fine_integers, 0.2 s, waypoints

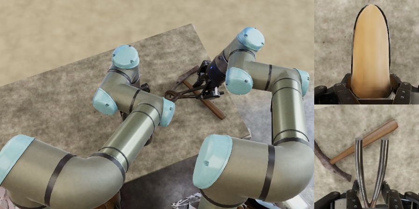R 572 -125 129, -6 42 -90, -99 -14 0, 42. L 545 109 86, -1 0 -100, 34 -94 -1, 69. Camera -120 42 1461, 44 -2 -90, -4 -100 0
57214,-12500,12938,-21241,18465,4738,4231,54534,10889,8602,-30886,-5452,170,6925

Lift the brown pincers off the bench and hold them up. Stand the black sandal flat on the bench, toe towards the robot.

57231,-12520,12950,-21227,18446,4721,172,54918,10055,7652,-31071,-4273,-1,2869
